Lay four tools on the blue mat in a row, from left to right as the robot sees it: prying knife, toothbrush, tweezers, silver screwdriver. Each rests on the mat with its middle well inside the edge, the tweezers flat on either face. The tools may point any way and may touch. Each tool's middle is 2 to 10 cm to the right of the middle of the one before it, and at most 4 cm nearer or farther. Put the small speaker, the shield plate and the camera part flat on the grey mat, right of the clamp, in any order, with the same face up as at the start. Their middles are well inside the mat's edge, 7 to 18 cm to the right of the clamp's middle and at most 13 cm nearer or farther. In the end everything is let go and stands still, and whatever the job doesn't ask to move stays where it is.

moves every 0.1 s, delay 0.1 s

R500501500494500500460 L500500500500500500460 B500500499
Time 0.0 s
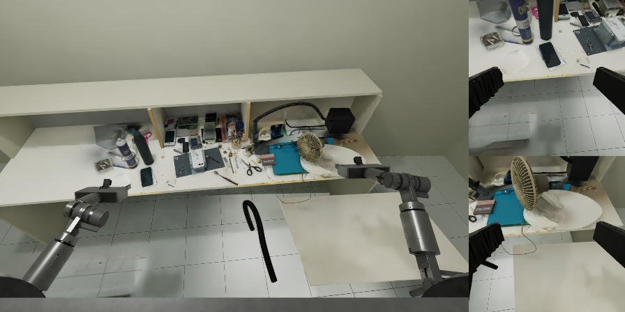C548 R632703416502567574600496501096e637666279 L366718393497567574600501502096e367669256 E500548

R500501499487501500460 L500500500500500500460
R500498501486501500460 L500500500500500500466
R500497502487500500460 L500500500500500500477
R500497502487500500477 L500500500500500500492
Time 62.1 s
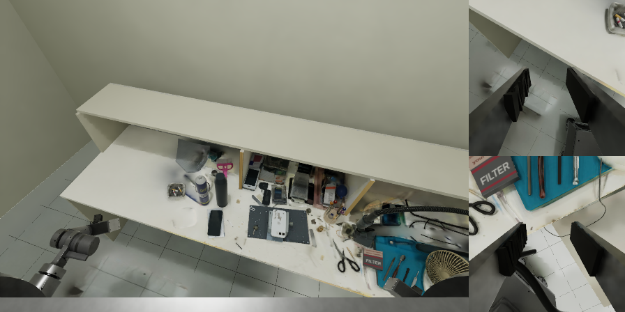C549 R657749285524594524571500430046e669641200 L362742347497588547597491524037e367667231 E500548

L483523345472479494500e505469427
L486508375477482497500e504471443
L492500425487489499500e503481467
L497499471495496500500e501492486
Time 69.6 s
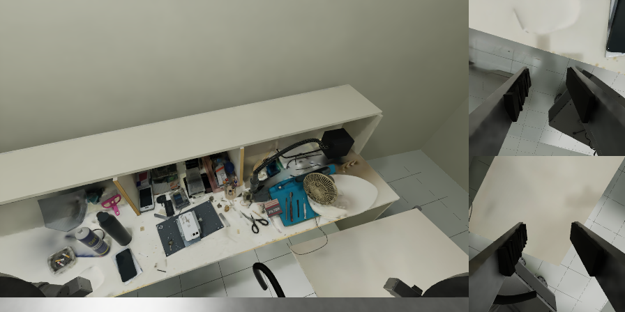C549 R657754287524594524571500430046e668646202 L355756286495600507583500555037e368659203 E500548

B501492477
B501492477
B501492477
B501492476
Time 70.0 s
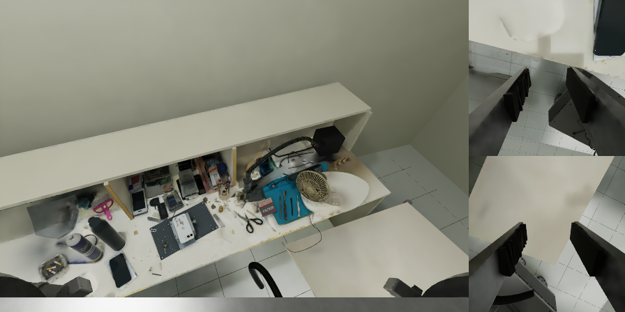C549 R658747288524594525572500431046e670639203 L356749284495600507583500556037e371653201 E500548

B500492476
B500492476
B500492477
B500492477
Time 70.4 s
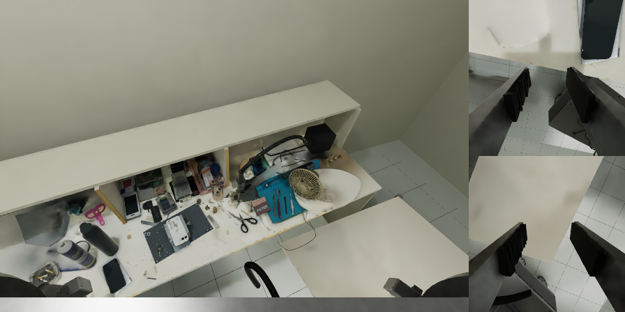C549 R660752293524594525572500431046e672644208 L357753287495600507582500557037e372657205 E500548

B500492477
B499492476
B499492476
B499492476
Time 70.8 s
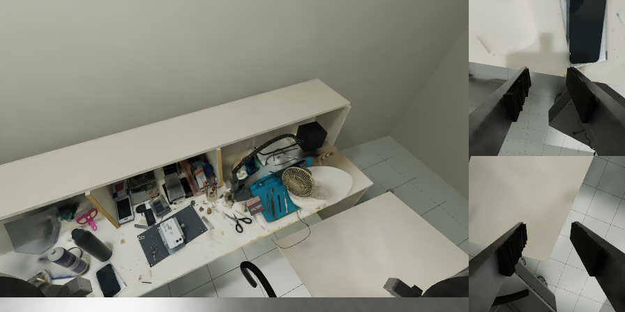C549 R657749286524594525572500431046e669641202 L354750283495600507583500556037e369654200 E500548

B499492476
B500492477
B500492477
B500491477
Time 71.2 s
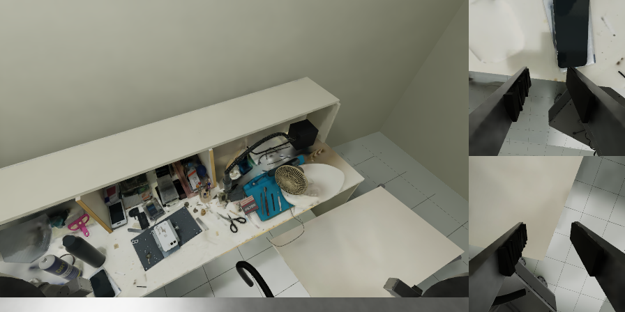C549 R654749285524594525572500431046e666641201 L352751282495600507583500556037e366654199 E500548

B500491477
B499491476
B499491476
B499492476
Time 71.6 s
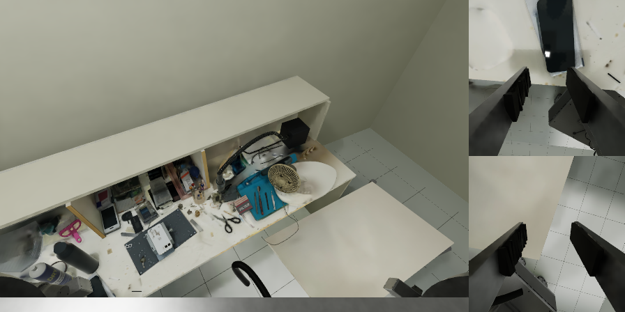C549 R654750285524594524571500430046e665642201 L352751285495600507583500555037e365655202 E500548

B500492476
B500492477
B500492477
B500491477
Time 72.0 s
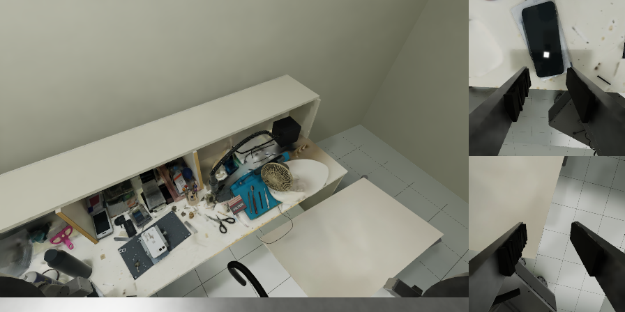C549 R654750286524594524571500430046e665642201 L352751285495600507583500555037e366655202 E500548

B499491477
B499491476
B499491476
B500492476
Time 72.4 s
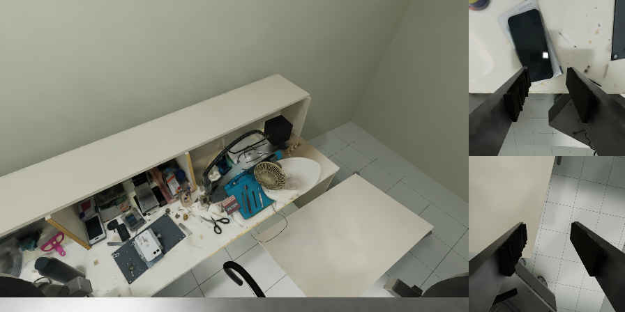C549 R658750287524594524572500430046e670642203 L355751284495600507583500556037e370655201 E500548

B500492476
B500492477
B500491477
B500491477
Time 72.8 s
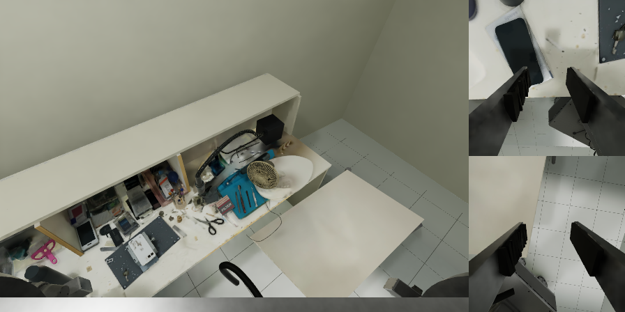C548 R660749286524594524572500430046e672641201 L357751283495600507583500556037e372654200 E500548

B500491477
B500491476
B500491476
B500492476
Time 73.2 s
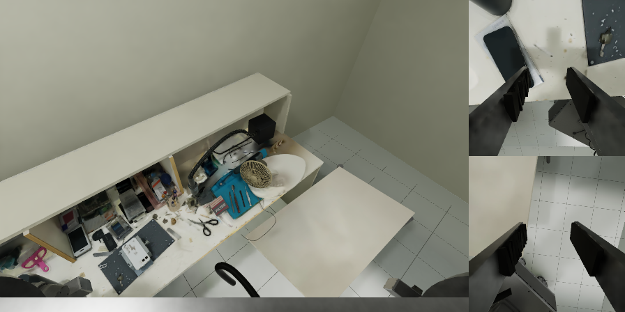C549 R656751281524594524571500430046e667643196 L354752282495600507584500555037e367656199 E500548

B500492477
B500492477
B500491477
B500491477
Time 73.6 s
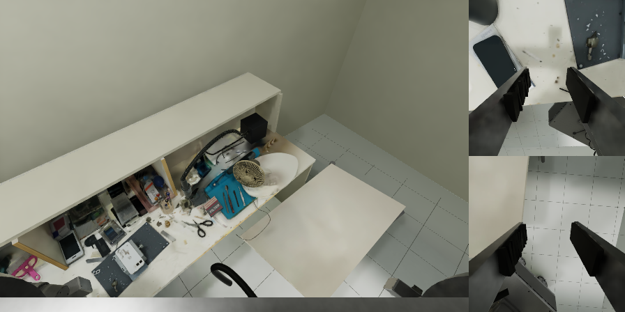C549 R656751281524594524571500430046e667643196 L354752282495600507584500555037e367656199 E500548

B500491476
B500491476
B500491476
B500491476
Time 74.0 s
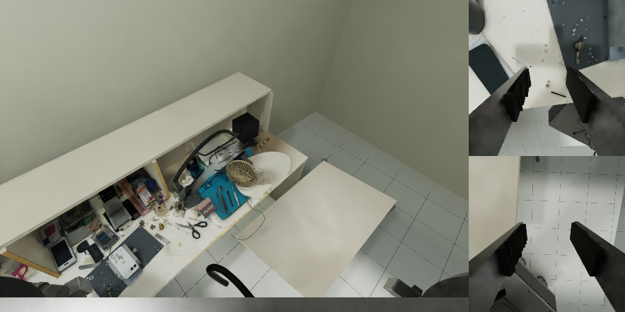C549 R661748288524594525572500431046e673640203 L358749283495600507583500556037e373653200 E500548

B500492476
B500492477
B500492477
B500491477
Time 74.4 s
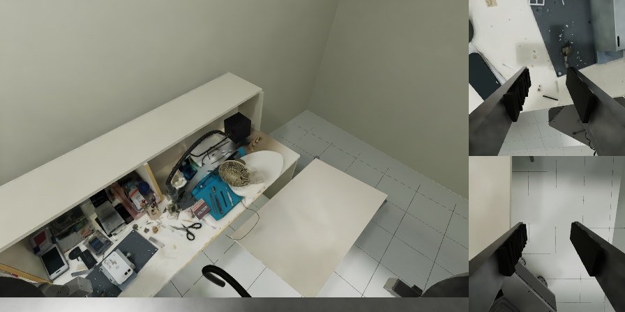C549 R655745286524594524571500430046e666637201 L352746286495600507583500555037e366650203 E500548

B500493482
B500494488
B500496493
hold
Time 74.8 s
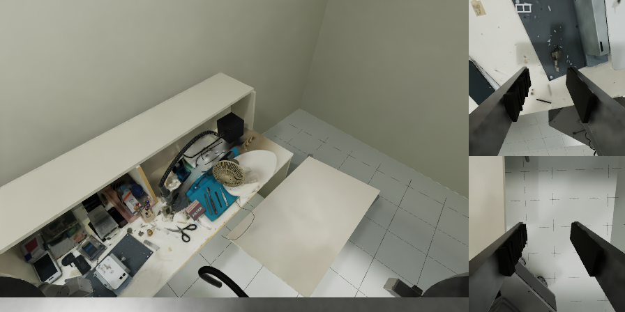C549 R657749291524594525572500431046e670641206 L355750286495600507582500557037e370654203 E500548

hold
hold
hold
L500508502e498503504
L501527505498500498500e498510515
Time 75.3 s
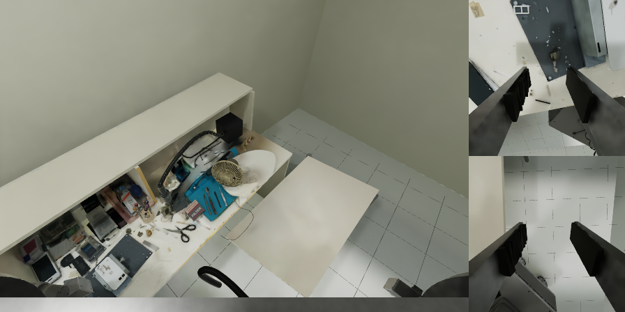C549 R654749286524594525572500431046e666641202 L351750283495600507583500556037e366654200 E500548

L502544508496499497500e498517528
L502549510496499497500e498518533
L502545509496498497500e498516531
L500529506497498499500e498510522
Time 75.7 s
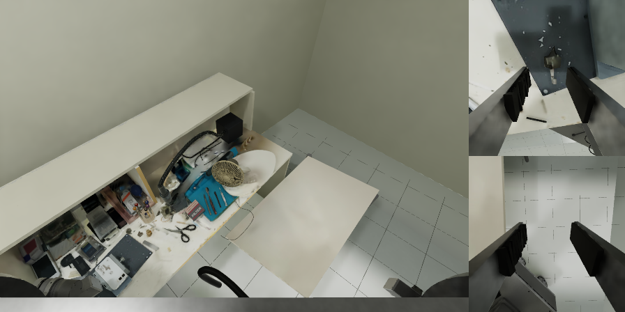C549 R654749286524594525572500431046e666641202 L352769286499600501582500557037e365660210 E500548

L499510503e499504508
hold
hold
hold
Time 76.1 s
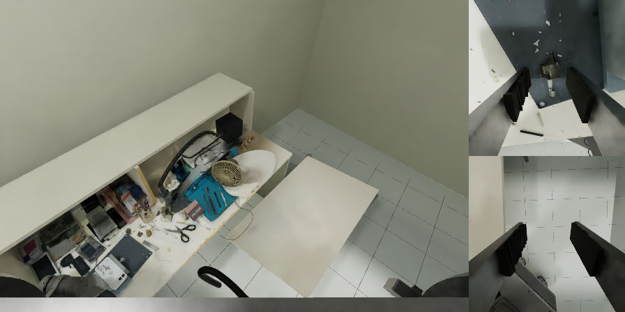C549 R654749286524594525572500431046e666641202 L352774287500600500581500558037e365662216 E500548

hold
L501504500e500501501
L502512501e501502505
L502514501e501503506
L501506500e501501502
hold
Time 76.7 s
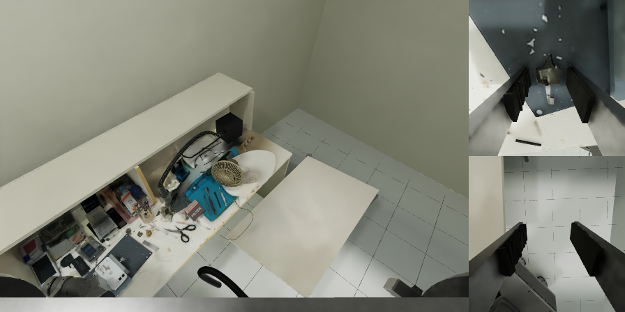C549 R654749286524594525572500431046e666641202 L353778287500600500581500558037e365663217 E500548

hold
hold
hold
L500500500500500500481
L500500500500500500481
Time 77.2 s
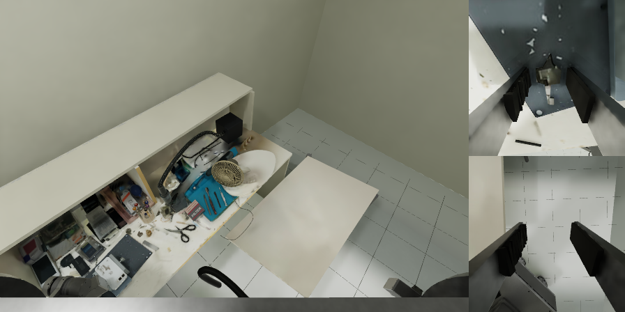C549 R654749286524594525572500431046e666641202 L353778287500600500581500558031e365663217 E500548

L500500500500500500494
L500500500500500500494
L500500500500500500494
L500500500500500500504
L500498500
L500496500
L500491500
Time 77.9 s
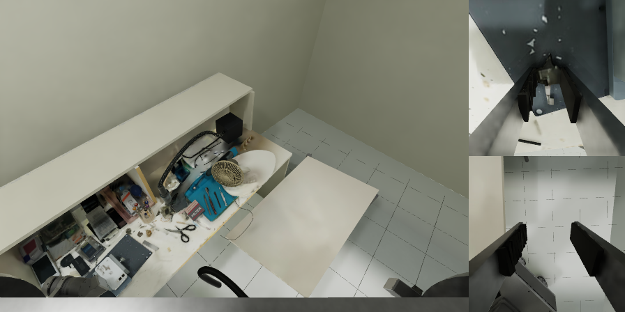C549 R654749286524594525572500431046e666641202 L353777287500600500581500558024e365663217 E500548

L500487500
L500487500
L500492500
L500491500
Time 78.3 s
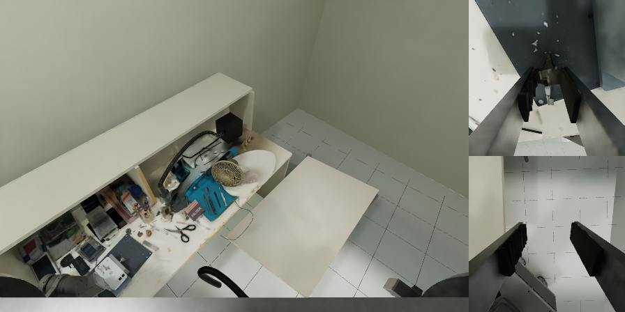C549 R654749286524594525572500431046e666641202 L353772287500600500581500558024e365662215 E500548

L501488500
L501487500
L500491500
L500491500
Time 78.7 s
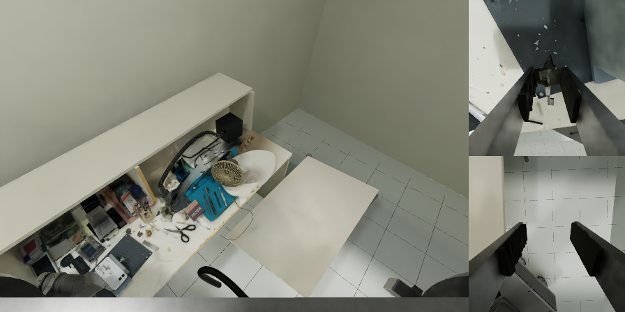C549 R654749286524594525572500431046e666641202 L353767287500600500581500558024e364661213 E500548

L500488500
L500487500
L501491500
L501492500
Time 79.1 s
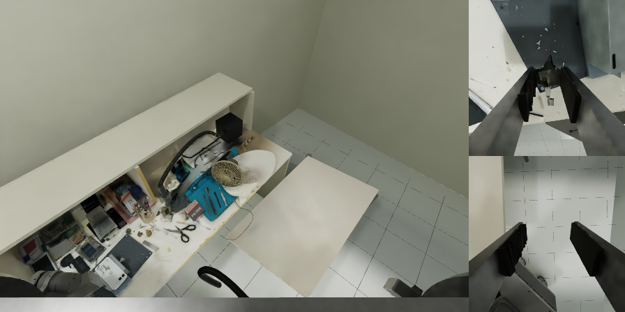C549 R654749286524594525572500431046e666641202 L353763287500600500581500558024e364660212 E500548

L500488499
L500486500
L500491500
L500491500
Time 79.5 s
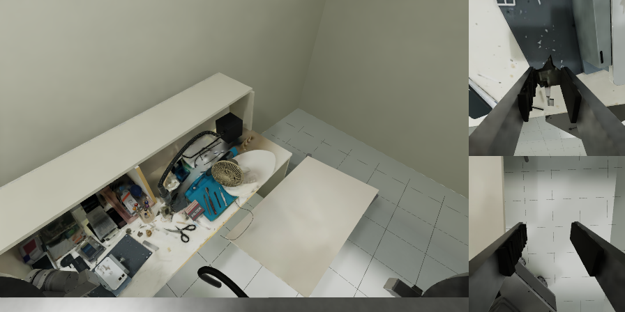C549 R654749286524594525572500431046e666641202 L353758287500600500581500558024e364660210 E500548

L501488500
L501487500
L500491500
L500497500
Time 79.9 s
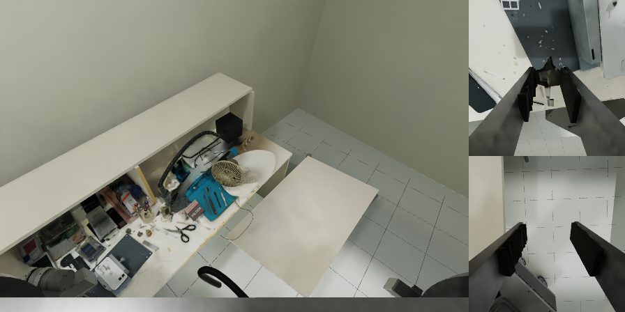C549 R654749286524594525572500431046e666641202 L353753287500600500581500558024e364659210 E500548

hold
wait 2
L511504511500500498500e499504509
L536510539501501496500e498515534
L558512568501501496500e499524562
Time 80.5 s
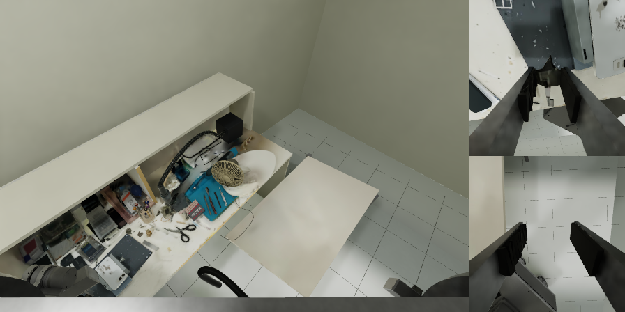C549 R654749287524594525572500431046e666641202 L358754292502600500581499558024e363661215 E500548

L563508582e499524581
L552502583500501502500e499518586
L531497569500500504500e499509574
L514496545501500504500e499503546
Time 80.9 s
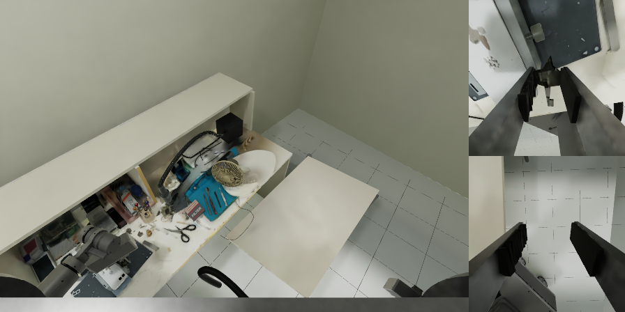C549 R654749286524594525572500431046e666641202 L380757320503600499581498558024e363669242 E500548

L504498518e499500517
L501499503
hold
hold
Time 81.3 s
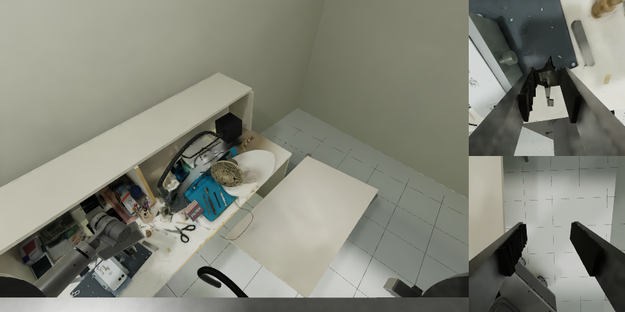C549 R654749286524594525572500431046e666641202 L384756331500600500582500558024e363670254 E500548

hold
L500504500
L500508500
L500508500
L500507500
L500508500
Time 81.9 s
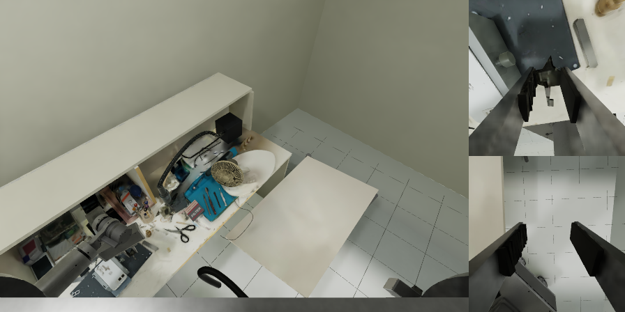C549 R654749286524594525572500431046e666641202 L383759331500600500581500558024e363670254 E500548

L500509500
L500508500
L500507500
L500507500
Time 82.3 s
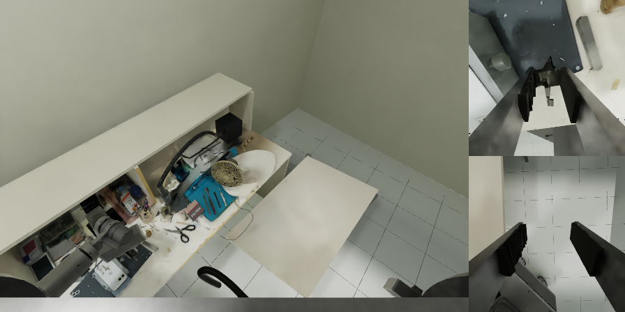C549 R654749286524594525572500431046e666641202 L383763331500600500581500558024e363670255 E500548

L500507500
L500507500
L500507501
L500507501
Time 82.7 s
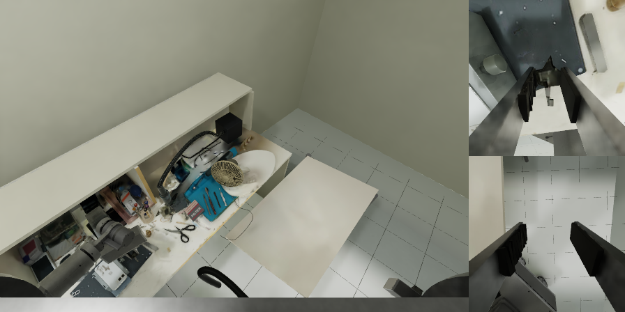C549 R654749286524594525572500431046e666641202 L383765331500600500581500558024e364670255 E500548

L500507500
L500507500
L500508500
L500507500
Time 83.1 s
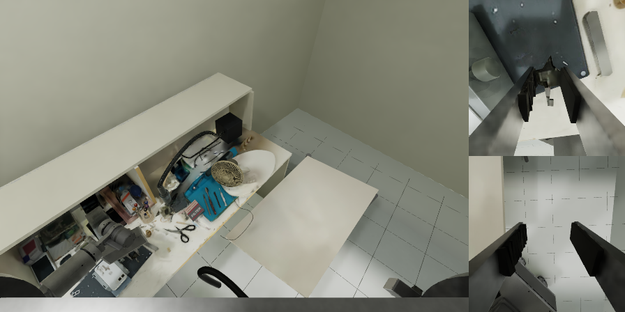C549 R654749286524594525572500431046e666641202 L383769331500600500581500558024e364670256 E500548

L500506500
L500506500
L500507500
L501507500
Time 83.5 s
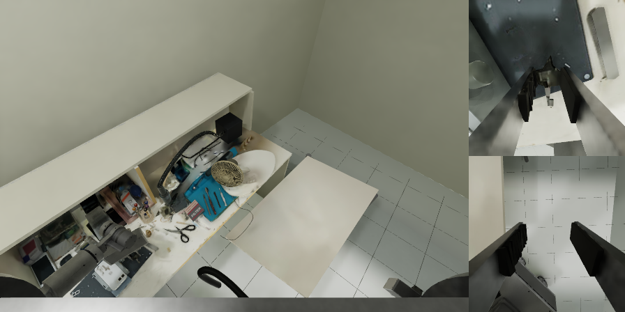C549 R654749286524594525572500431046e666641202 L383772331500600500581500558024e364670257 E500548

L501506500
L500506500
L500507500
L500507500
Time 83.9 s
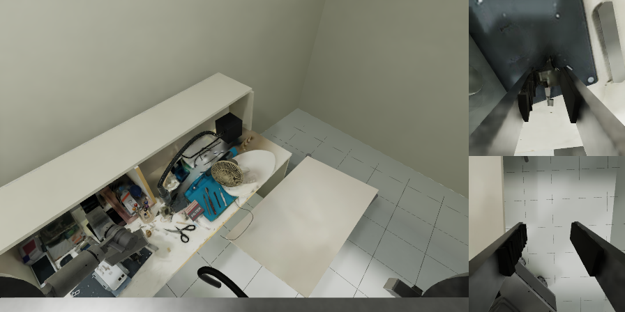C549 R654749286524594525572500431046e666641202 L383775331500600500581500558024e365670258 E500548

L500506500
L500505500
L500504500
L500502501500500500514
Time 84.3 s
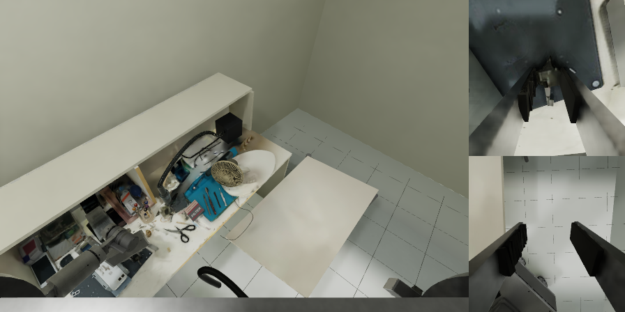C549 R654749286524594525572500431046e666641202 L383777331500600500581500558024e365670259 E500548

L500500501500500500510
hold
hold
hold
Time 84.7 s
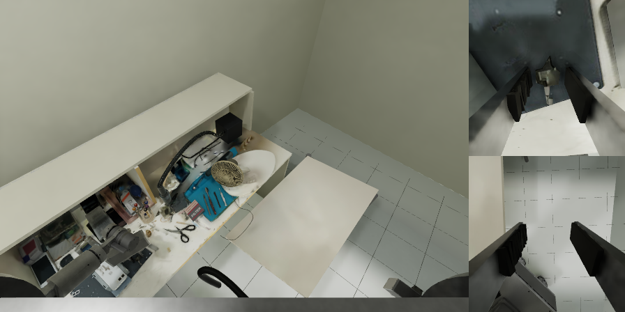C549 R654749286524594525572500431046e666641202 L383777331500600500581500558034e366670259 E500548

hold
L500498500
L500495500
L500491500
L500488500
L500487500
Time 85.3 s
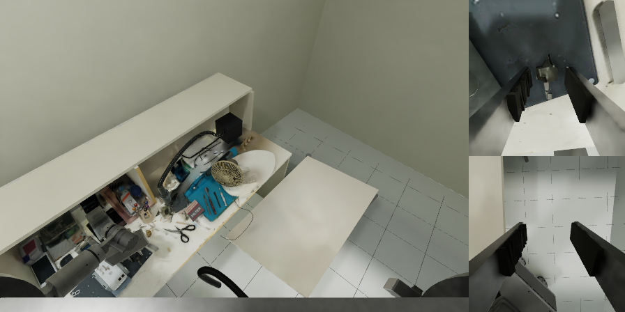C549 R654749286524594525572500431046e666641202 L383774331500600500581500558034e365670258 E500548

L500487500
L500487500
L500487500
L500494500
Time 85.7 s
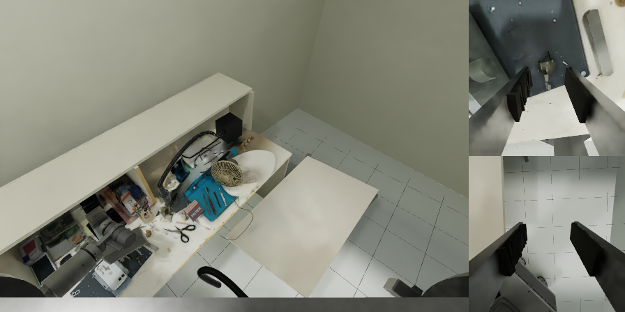C549 R654749286524594525572500431046e666641202 L384768331500600500582500558034e364670257 E500548

hold
hold
hold
L499500502500502500500e498500502
L499499510500508499500e496499509
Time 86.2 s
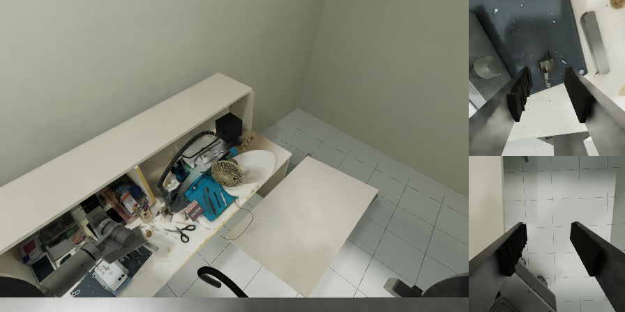C549 R654749286524594525572500431046e666641202 L384767331500600500582500558034e364670257 E500548

L498498519500515499500e493498519
L495497526501520500500e490497525
L492496530501524500500e489496529
L490495531500525500500e488494531
